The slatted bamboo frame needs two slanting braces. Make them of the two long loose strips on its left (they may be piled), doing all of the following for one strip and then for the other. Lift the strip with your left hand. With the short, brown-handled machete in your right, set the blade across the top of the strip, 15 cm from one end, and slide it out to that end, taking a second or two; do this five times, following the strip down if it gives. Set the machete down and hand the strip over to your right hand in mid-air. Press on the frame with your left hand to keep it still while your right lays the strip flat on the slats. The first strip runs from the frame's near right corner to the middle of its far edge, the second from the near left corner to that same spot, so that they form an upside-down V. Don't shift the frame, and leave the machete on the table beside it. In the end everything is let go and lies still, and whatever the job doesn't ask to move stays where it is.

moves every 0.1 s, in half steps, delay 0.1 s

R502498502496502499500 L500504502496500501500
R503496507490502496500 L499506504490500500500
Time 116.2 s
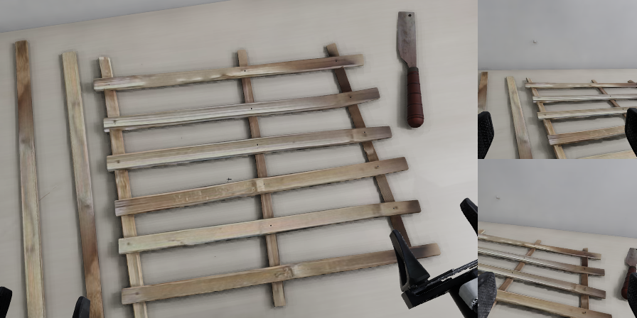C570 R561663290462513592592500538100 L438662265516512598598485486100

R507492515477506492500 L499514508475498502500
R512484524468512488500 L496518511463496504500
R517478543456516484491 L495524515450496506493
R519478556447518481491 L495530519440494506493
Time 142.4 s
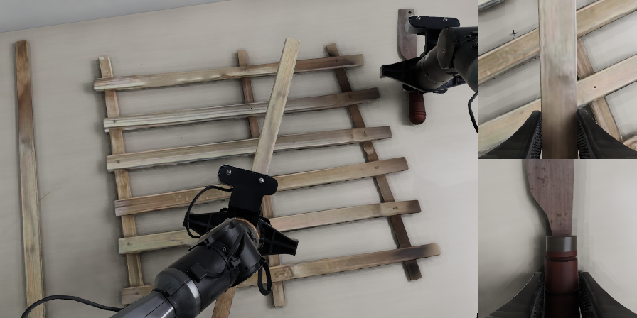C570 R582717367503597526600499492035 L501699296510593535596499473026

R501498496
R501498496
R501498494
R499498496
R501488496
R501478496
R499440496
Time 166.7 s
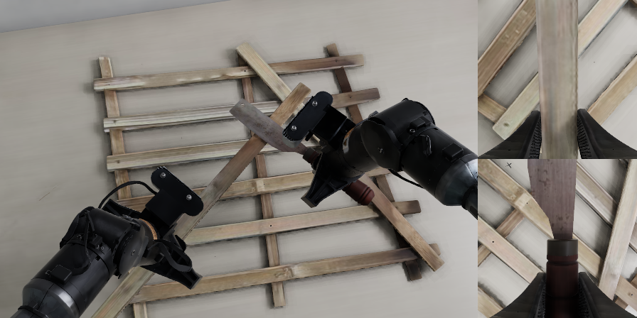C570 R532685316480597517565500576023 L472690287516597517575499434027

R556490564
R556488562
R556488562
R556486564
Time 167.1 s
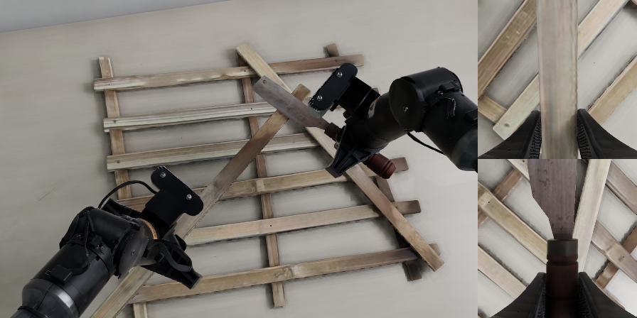C570 R541685326481597516565500576023 L472690287516597517575499434027

R554486564
R554486562
R543474546
R531462534
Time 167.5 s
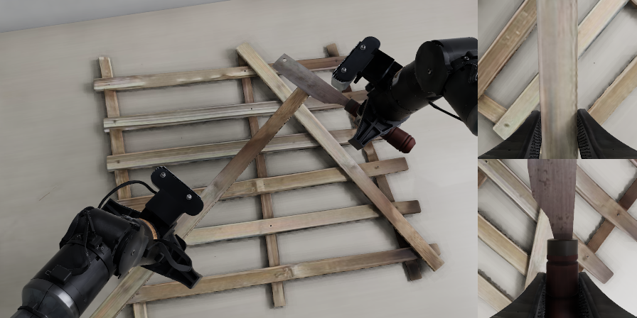C570 R549684336481597516565500576023 L472690287516597517575499434027

R490462488
R458468450
R428482412
R411492393
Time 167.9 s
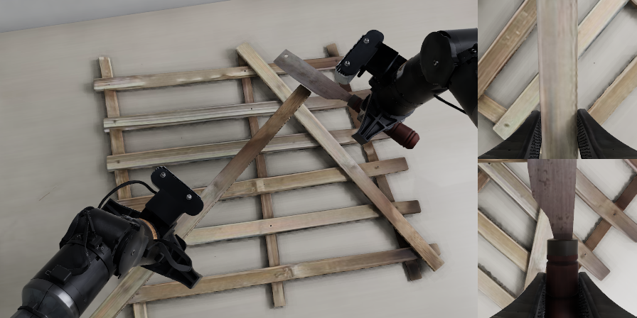C570 R547682333480597514564502577023 L472690287516597517575499434027

R405498390506504501490
R407502393508506501490
R420508411508506501490
R433512428508506501490
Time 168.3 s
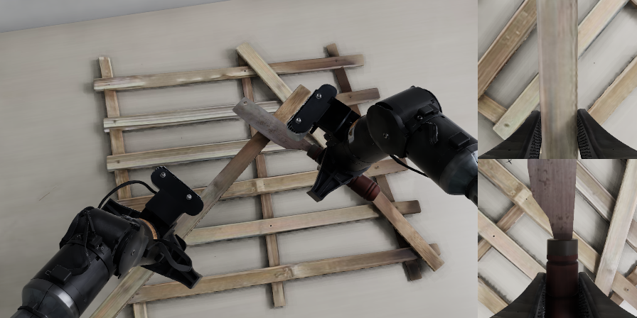C570 R531684313481597513564502577023 L472690287516597517575499434027

R460512461508504501490
R480508486508504503490
R502502513508504503490
R518500525506502501490
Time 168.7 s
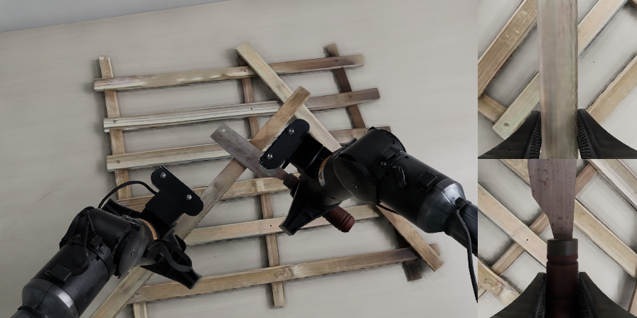C570 R524687305481597515565501576023 L472690287516597517575499434027

R533498542
R545496555
R552496564
R553494570
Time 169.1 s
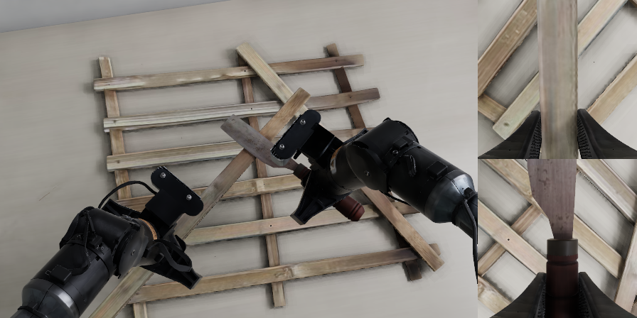C570 R528688309481597516564500577023 L472690287516597517575499434027

R555492570
R555492568
R556490566
R554490566
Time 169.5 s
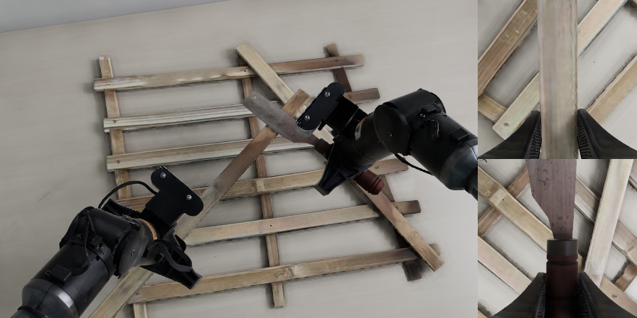C570 R537688321481597517565500576023 L472690287516597517575499434027

R554490566
R554490566
R554490564
R554490562
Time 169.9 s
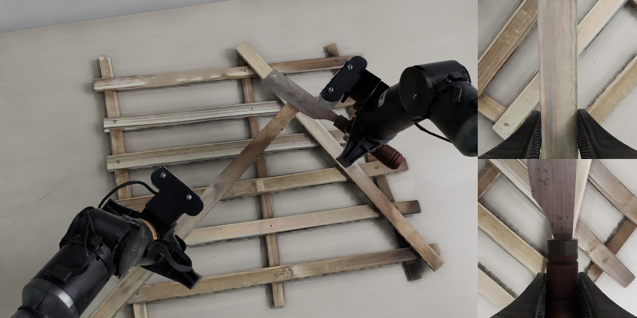C570 R546689331481597516565500576023 L472690287516597517575499434027

R542478548
R531464534
R490462488
R458464450
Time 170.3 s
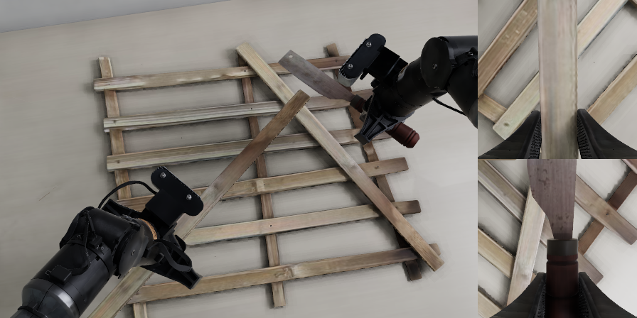C570 R551687338481597517564500576023 L472690287516597517575499434027

R428476412
R411484393
R405490390
R407494395506504501490
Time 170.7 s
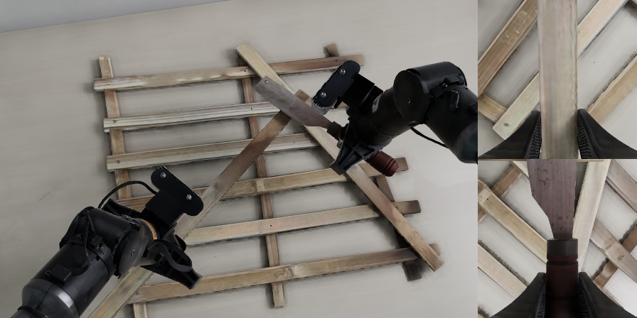C570 R539686323480597513564502577023 L472690287516597517575499434027

R420500411508506501490
R431506427508506501490
R458508460508506503490
R480506486508506503490
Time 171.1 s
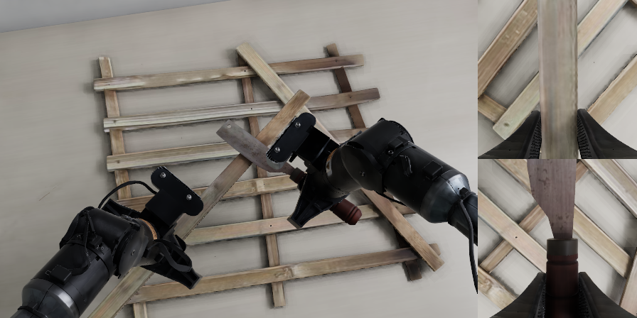C570 R525688306481597514564501577023 L472690287516597517575499434027

R502502513508504503490
R518502525
R532502540
R546500553
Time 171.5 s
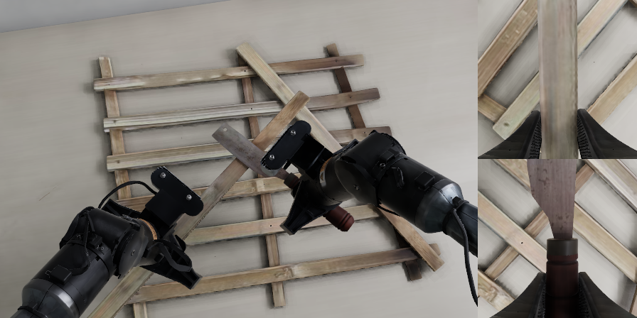C570 R525690306480597516565501576023 L472690287516597517575499434027

R552502564
R555500568
R554498572
R553496570
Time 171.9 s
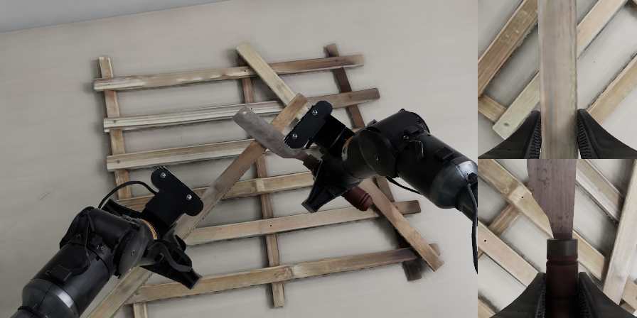C570 R533691315481597517565500576023 L472690287516597517575499434027

R553494568
R554494566
R554494566500500500490
R554494566
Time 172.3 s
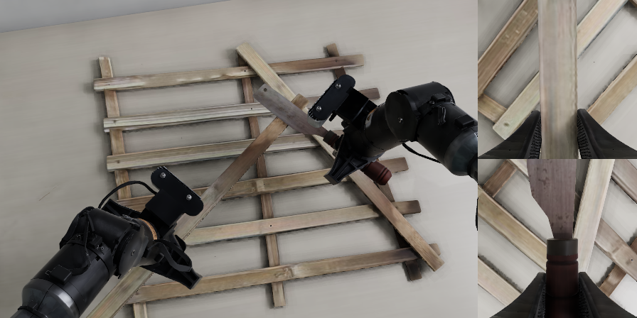C570 R541692324480597517565500576023 L472690287516597517575499434027

R552494564
R552494562
R542482548
R531468534
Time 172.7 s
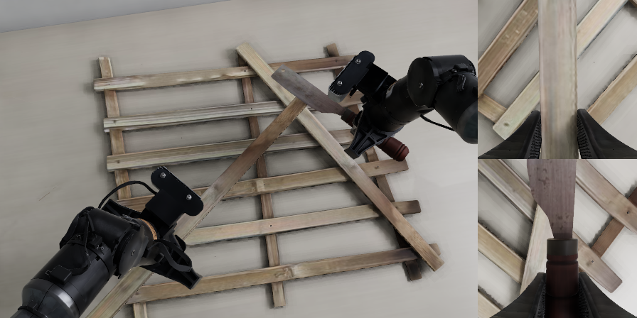C570 R550693335481597516565500576023 L472690287516597517575499434027

R492460490
R458460452
R428470414
R409476393
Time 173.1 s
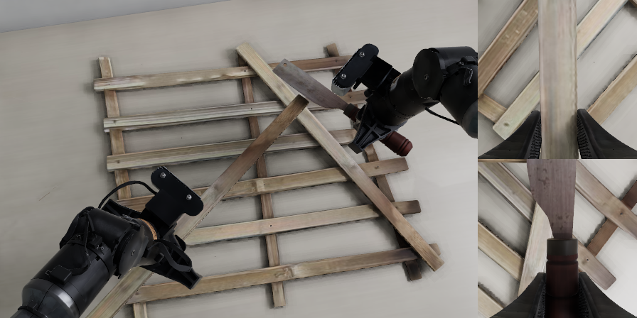C570 R547690333480597515564501577023 L472690287516597517575499434027

R406484386
R405488392506504501490
R420494411508506501490
R431502427508506501490
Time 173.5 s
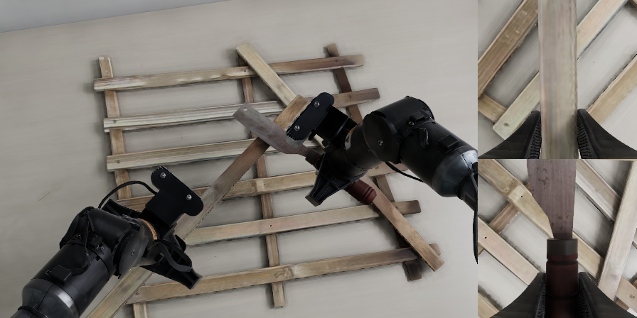C570 R531689313481597513563502577023 L472690287516597517575499434027

R458504460508506501490
R480504484508504503490
R495502503506504503490
R503502509
